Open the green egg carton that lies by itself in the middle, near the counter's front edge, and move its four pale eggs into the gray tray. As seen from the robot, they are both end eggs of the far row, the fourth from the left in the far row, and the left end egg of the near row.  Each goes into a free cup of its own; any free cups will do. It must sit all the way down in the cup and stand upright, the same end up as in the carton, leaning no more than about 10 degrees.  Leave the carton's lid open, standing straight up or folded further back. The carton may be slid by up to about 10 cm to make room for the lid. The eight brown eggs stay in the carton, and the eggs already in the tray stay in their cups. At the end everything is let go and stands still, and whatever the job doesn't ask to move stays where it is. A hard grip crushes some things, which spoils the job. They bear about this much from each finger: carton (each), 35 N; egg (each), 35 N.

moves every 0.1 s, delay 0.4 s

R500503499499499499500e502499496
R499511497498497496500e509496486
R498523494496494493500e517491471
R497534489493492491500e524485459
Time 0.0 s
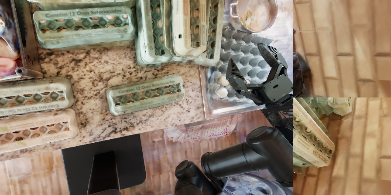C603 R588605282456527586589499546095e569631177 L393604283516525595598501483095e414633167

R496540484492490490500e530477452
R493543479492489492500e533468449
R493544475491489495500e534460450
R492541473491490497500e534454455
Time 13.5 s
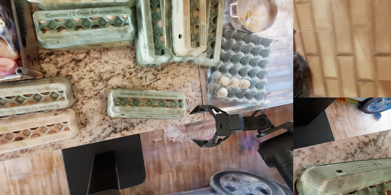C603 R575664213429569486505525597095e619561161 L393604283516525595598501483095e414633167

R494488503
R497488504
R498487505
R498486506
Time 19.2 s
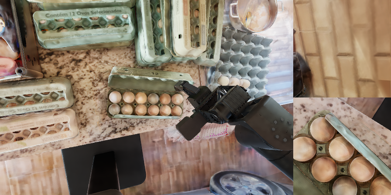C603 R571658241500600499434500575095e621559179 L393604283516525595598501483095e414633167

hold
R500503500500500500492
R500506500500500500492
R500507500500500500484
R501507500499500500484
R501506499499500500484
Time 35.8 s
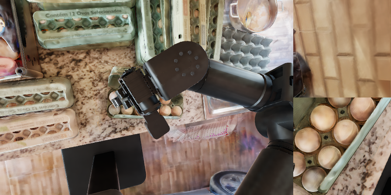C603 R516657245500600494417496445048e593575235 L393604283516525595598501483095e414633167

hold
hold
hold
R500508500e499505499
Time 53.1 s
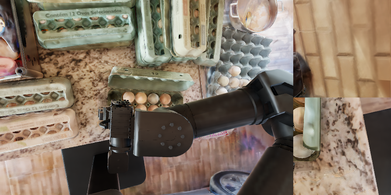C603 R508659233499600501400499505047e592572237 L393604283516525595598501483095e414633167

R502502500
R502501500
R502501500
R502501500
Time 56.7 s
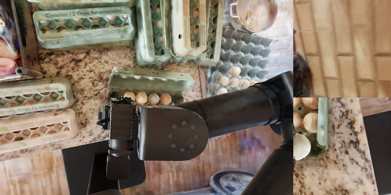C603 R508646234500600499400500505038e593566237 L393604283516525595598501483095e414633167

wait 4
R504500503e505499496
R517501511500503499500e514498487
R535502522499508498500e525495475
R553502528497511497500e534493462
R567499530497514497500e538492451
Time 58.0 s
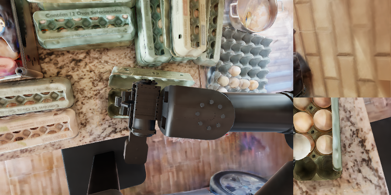C603 R524645242503600496401504514038e604564225 L393604283516525595598501483095e414633167

R570491492499514501500e512493444
R553492489499511501500e507495456
R532495493500507501500e503498474
R514499497e501499490
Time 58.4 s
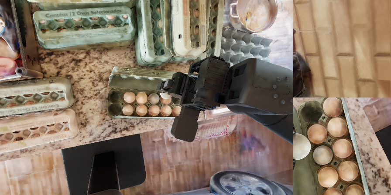C603 R556643248502600491405505532038e617560202 L393604283516525595598501483095e414633167

R504500500
hold
hold
hold
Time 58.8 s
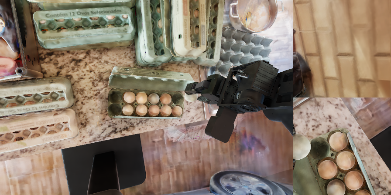C603 R574640245500599490410504543038e620558186 L393604283516525595598501483095e414633167

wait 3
R504501502500501500500e500500500
R516502508501503500500e500500498
R532504514502507500500e500500495
R550506517503511499500e500499492
R563506516504513499500e500499490
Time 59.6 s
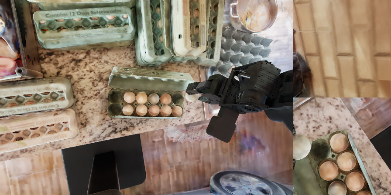C603 R575640245500599490410504544038e620558186 L393604283516525595598501483095e414633167

R574505510504514498500e500499488
R581505502503515498500e500500488
R581504492503515499500e500500488
R577502484502515499500e500500488
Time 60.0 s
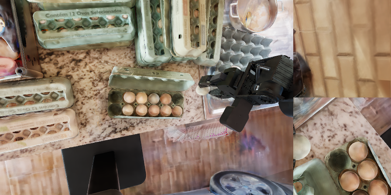C603 R589642252498600494415502553038e621558184 L393604283516525595598501483095e414633167

R569500477501514499500e499500489
R557500476501512499500e499499490
R543500478501509499500e499499492
R525500485500505499500e500500495
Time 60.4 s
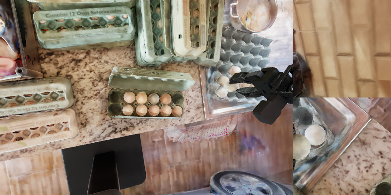C603 R620644253499600499427500568038e621558179 L393604283516525595598501483095e414633167

R510500494e500500498
R502500499
hold
hold
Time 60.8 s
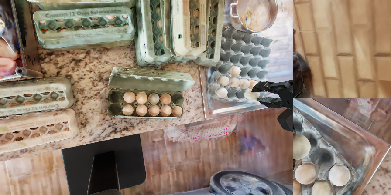C603 R641643245499600500438499578038e621558176 L393604283516525595598501483095e414633167

hold
R501506500501500499500
R501512500
R499515499501500498500
R499514500
R498513500501500499500
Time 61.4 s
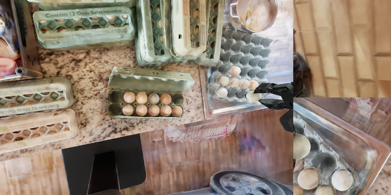C603 R643644244500600500438500579038e621558175 L393604283516525595598501483095e414633167

R500513500502500498500
R499511500
R499510499
R500506500
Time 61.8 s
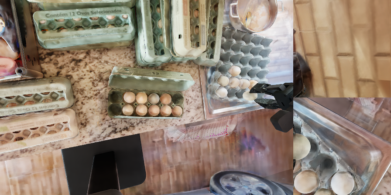C603 R643649244502600502439500579038e621558174 L393604283516525595598501483095e414633167

R499505501
R500507501
R500508500
R500507500
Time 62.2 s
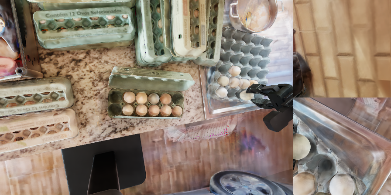C603 R643654244504600504438499579038e621559173 L393604283516525595598501483095e414633167

R500506500
R501505500
R501505500
R500505500
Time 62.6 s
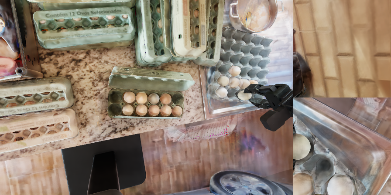C603 R643656244504600504438499579038e621559174 L393604283516525595598501483095e414633167

R500505500
R500505500
R500505500
R501505500
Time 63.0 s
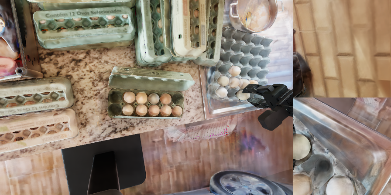C603 R643658244504600504438499579038e621560175 L393604283516525595598501483095e414633167

R501505500
R500506500
R500506500
R500505499
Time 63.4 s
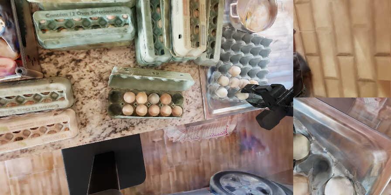C603 R643660244504600504438499579038e621560175 L393604283516525595598501483095e414633167

R500504499
R500503499
R500503499
R500503499
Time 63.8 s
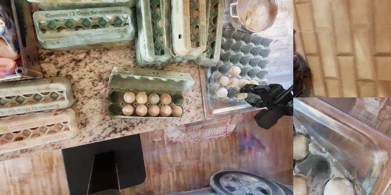C603 R643661245504600504438499579038e621560176 L393604283516525595598501483095e414633167

R500503499
R500503499
R500503499
R500503499
R500503499
R500503499
R500503499
R500503499
R500503499
R500502500500500499514
R500500500500500499509
R500500499500500499506
hold
R500494500
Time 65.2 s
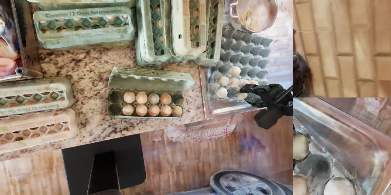C603 R643662245504600504438499579039e621560176 L393604283516525595598501483095e414633167

R500488500
R499485501
R499485501
R499487501
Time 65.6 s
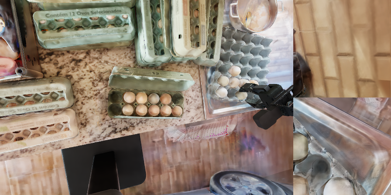C603 R643661244505600504438500579046e621560175 L393604283516525595598501483095e414633167

R499493501
R499498501
hold
hold
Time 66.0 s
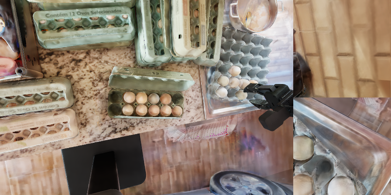C603 R643656244505600504439500579046e621559174 L393604283516525595598501483095e414633167

hold
R482500509500493502500e501500506
R438499526501473506500e501499518
R386498535501451511500e502498534
R355497518499439514500e500499544
R358496487495437514500e498501545
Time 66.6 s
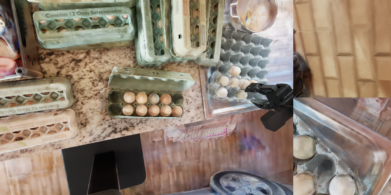C603 R642655245504600504437499578046e621559175 L393604283516525595598501483095e414633167

R389495466494446512500e496503540
R436496471496465507500e496503526
R477498487498486502500e498501512
R495500499
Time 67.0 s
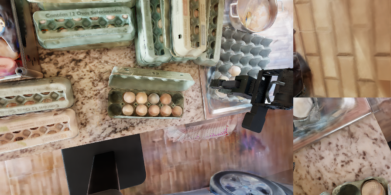C603 R595653250485599499403486519046e620559186 L393604283516525595598501483095e414633167

hold
hold
hold
hold
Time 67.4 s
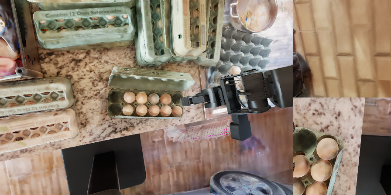C603 R573652241480597487405477479046e619559195 L393604283516525595598501483095e414633167

R491502502501496501500e499501507
R467506506502486503500e495504524
R444509507504474504500e488503543
R436508505505467504500e483498552
R447501503505468502500e481491548
R468498503504478500500e485490532
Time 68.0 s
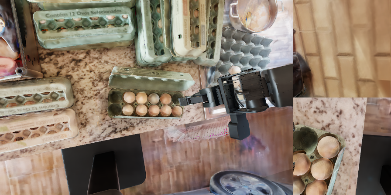C603 R569653242479597486406476475046e618559198 L393604283516525595598501483095e414633167

R488499502502491500500e493495513
R498499501
hold
hold
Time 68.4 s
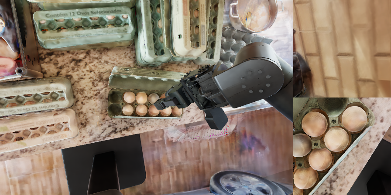C603 R548656242481597483425475439046e612559214 L393604283516525595598501483095e414633167

hold
hold
R501511499e500504501
R502529499e499511502
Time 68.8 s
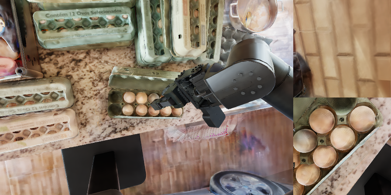C603 R546655242482597483428475435046e610558217 L393604283516525595598501483095e414633167

R502534496e498513503
R501519494e499508502
R501506497
hold
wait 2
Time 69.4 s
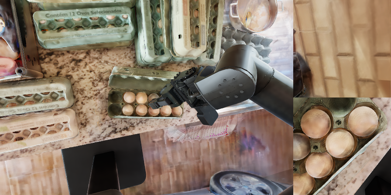C603 R547664242482597484428476435046e610561218 L393604283516525595598501483095e414633167

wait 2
R500500500500499500494
R500500500500500500494
R500500500500500500488
R499500500500500500488
R500500500500500500488
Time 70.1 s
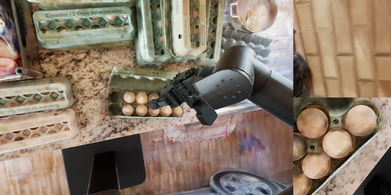C603 R547665242482597483428475435045e610562218 L393604283516525595598501483095e414633167

R500500500500500500494
R500500500500500500494
R500494500500500500494
R500488500500500500504
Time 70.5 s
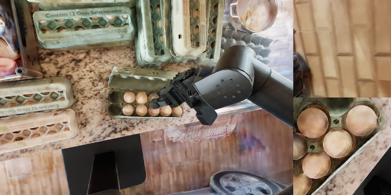C603 R547665242482597483428475435039e610562218 L393604283516525595598501483095e414633167

R500484501
R499484501
R499484501
R499484501
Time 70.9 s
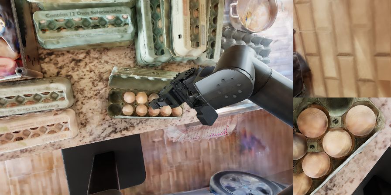C603 R547664242482597483428475435039e610561218 L393604283516525595598501483095e414633167

R499487501
R499487501
R500485500
R500483501
